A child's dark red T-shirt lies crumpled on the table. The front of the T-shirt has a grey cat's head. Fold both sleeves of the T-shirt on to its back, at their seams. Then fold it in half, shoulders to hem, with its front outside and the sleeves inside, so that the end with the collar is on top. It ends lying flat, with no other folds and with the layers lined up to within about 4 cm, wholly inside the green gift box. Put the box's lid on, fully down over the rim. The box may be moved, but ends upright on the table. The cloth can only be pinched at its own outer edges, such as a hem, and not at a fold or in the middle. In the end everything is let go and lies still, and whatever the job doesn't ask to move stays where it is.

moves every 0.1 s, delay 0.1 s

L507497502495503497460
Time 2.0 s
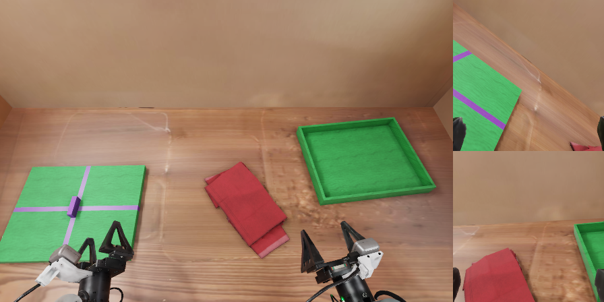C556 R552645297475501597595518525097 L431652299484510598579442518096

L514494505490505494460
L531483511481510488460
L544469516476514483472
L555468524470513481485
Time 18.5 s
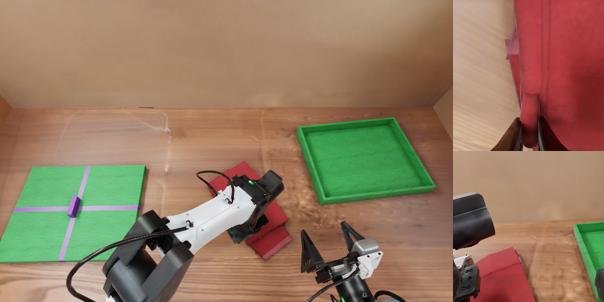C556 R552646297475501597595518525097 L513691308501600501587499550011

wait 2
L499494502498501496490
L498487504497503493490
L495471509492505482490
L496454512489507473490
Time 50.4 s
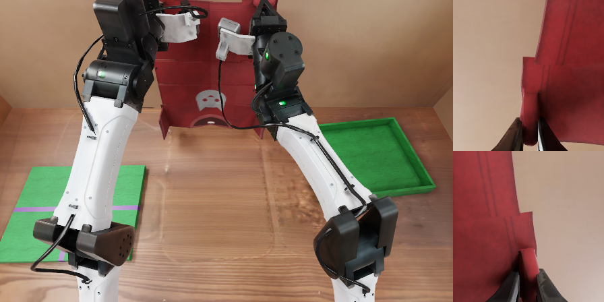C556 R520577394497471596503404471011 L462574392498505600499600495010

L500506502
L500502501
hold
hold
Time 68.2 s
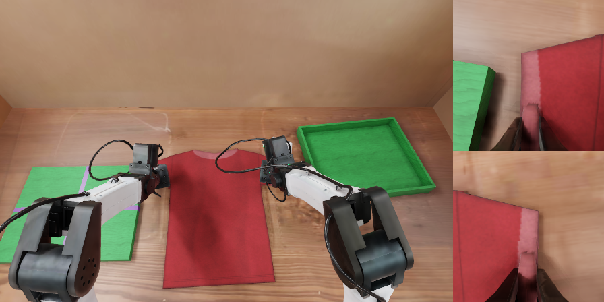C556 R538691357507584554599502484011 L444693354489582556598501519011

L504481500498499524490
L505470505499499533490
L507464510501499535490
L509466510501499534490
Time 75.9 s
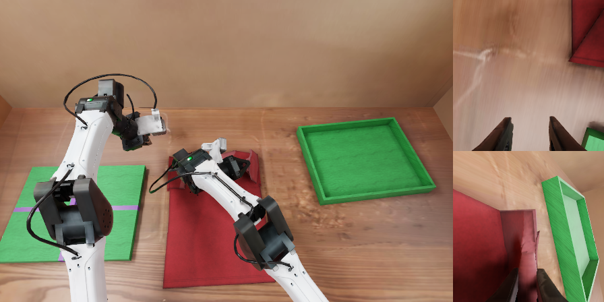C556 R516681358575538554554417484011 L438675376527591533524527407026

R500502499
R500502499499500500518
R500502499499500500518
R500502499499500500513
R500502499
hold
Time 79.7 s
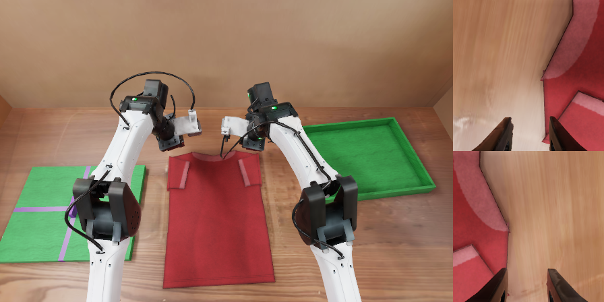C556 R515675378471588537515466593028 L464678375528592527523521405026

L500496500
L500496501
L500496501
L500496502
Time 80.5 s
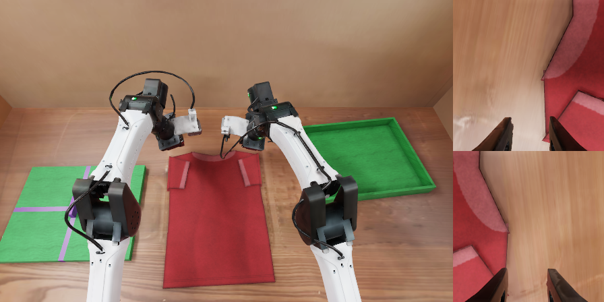C556 R515675377471588537515466593028 L464677375528592528523521405026

hold
hold
hold
hold
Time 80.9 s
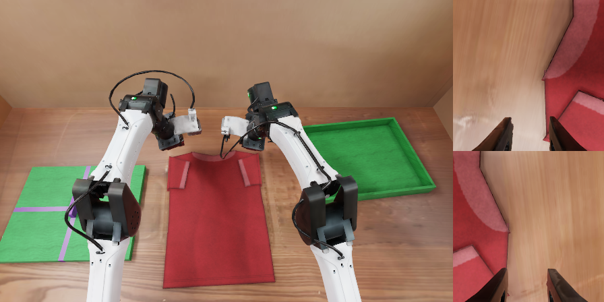C556 R515675377471589536515466593028 L464676376528592528523522405026

hold
R500498500
R500497500
R500497500
R500505500499500501500 L500509499499500499500
R500513499497501501500 L501516498497500499500
R499529498492501501500 L502534495494499498500
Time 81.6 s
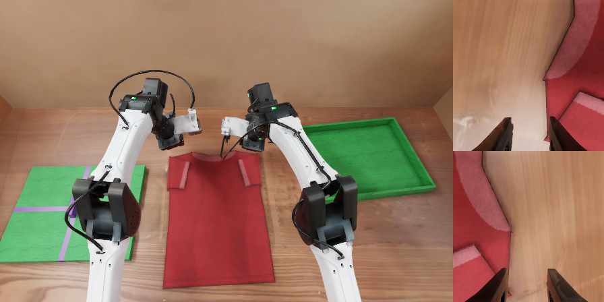C556 R515676377471589536514467593028 L464676376528592528523522405026

R499545497488502502500 L503549492491499497500
R498550500488502503500 L504553489489499497500
R499546500489502503500 L504548489489499497500
R498525502495502504500 L503529493493499497500
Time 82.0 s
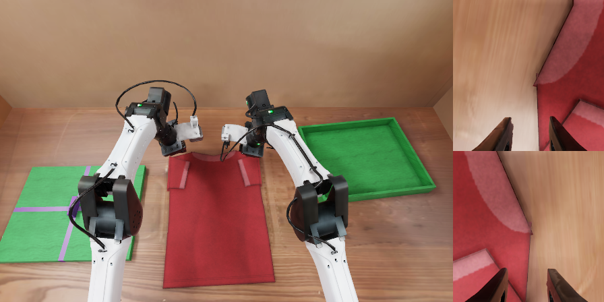C556 R515687375472593525515478596028 L464687375529593523523516404026

R497509505499502504500 L502516495496499497500
R497503504500502503500 L502507497498499498500
R498503502499501503500 L501506497498499498500
R498503502 L501506497
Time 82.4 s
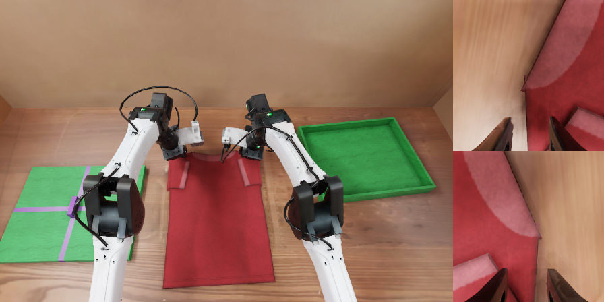C556 R515690375471593523515480597028 L465691374529593520524513404026

R498503503 L501506497
R498504502 L501506497
R499506501 L500505498
R500507500 L499503499
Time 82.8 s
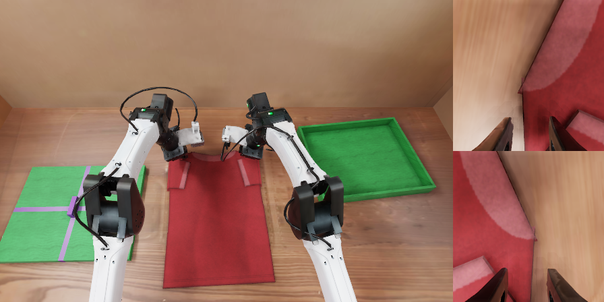C556 R514690375469592524516481597028 L465692373530593519525512404026

R500506500 L500502499
R500503501 L500502499
L500502499
L499502500
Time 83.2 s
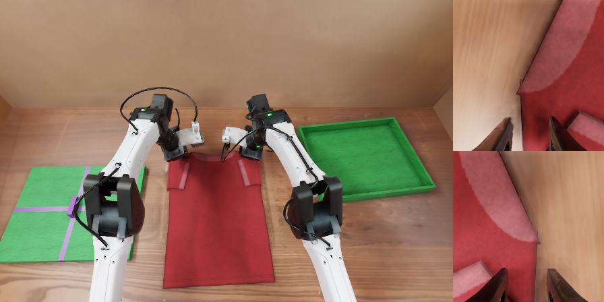C556 R514691375469592523517482597028 L465692373531593519525511404026

hold
hold
R501500500500500499472 L500500500500500500473
R501500500500500499472 L500498500501500500473
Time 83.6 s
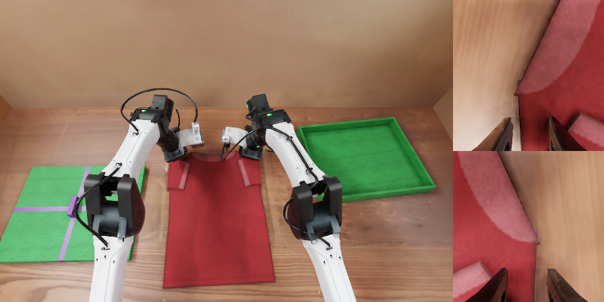C556 R514691376469592523517482597012 L465693373531593518525511404011

R501499500500500499489 L500498500501500500489
R501499500501500499489 L500497500500500500489
R501499500501500499489 L500496500500500500489
L500496501
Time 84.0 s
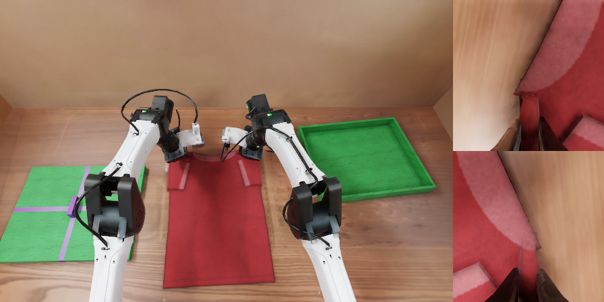C556 R514692376469592523517482597012 L465694373531593518525511404011

R501497499 L500495502
R501498499 L500495502
R501497499 L500496502
R501497499 L500497502
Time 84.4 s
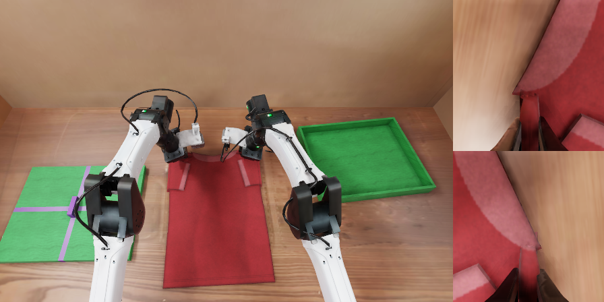C556 R514692376469592523517482597012 L465693373531593518525510404011

R501497499 L500498502
R500497500 L500498502
R500497501 L500498502
R500497501
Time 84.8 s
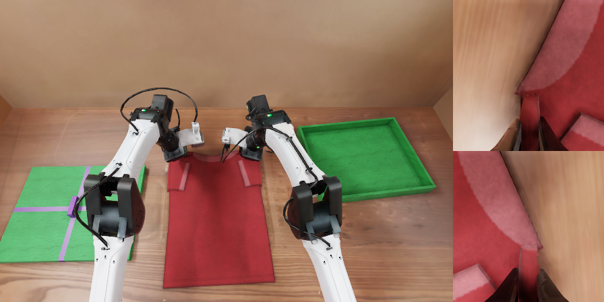C556 R514692375469592522517482597012 L465692373531593519525511404011

R500497501 L500502499
R500498501 L500503499
R499498501 L500503499
R499498501 L500503499
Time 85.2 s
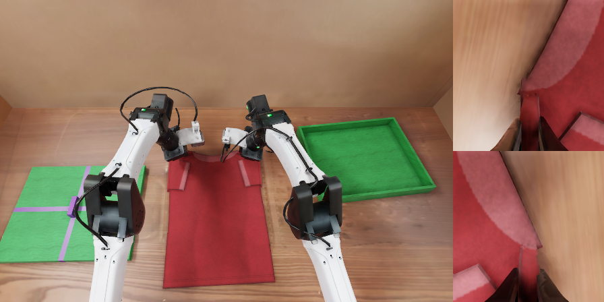C556 R515692375470593523517482597012 L465692374531593519525511404011

R499497501 L500503499
R499498501 L500502499
R499497501 L500502499
R499498501 L500502499
R499498501 L500502499
R499498500 L499502499
R499498500 L499502499
R498499500 L500502499
L500502499
L500502499
L500502499
hold
R499491499503500503490 L500493498505500499490
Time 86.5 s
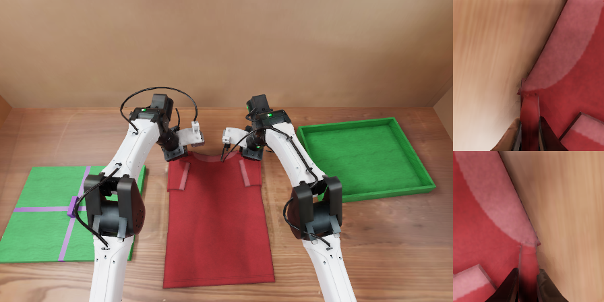C556 R515692375471593523517481597012 L465692374531593519525511404011

R500482499505499505490 L500485498509501498490
R501462490509497509490 L500458491518502497490
R501444487514496513490 L501438487525503495490
R503430477514495512490 L502419478524504495490
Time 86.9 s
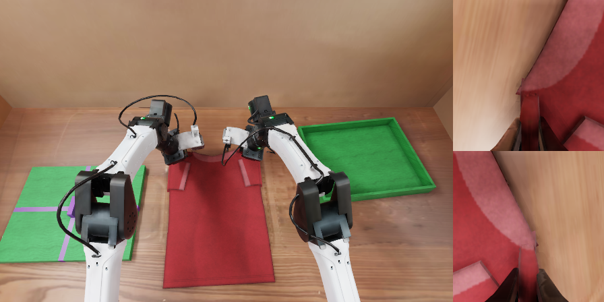C556 R515687375466589531517474595011 L466692372533590529525522406011

R504427470513494510490 L502404475523506495490
R503434462511494508490 L503403470520506496490
R503442457508494506490 L504409464518506497490
R504450452506494505490 L505419458516505497490
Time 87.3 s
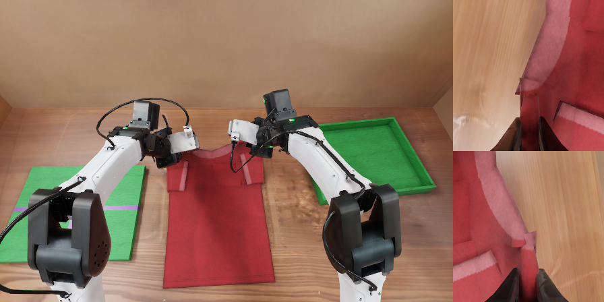C556 R516663366457579543516460590011 L466671363538582543523537410011

R503453449507494504490 L506425453515505498490
R503458444505494504490 L506432448512506498490
R503461441503493503490 L509437443510508498490
R503471436500492503490 L511448436508509498490
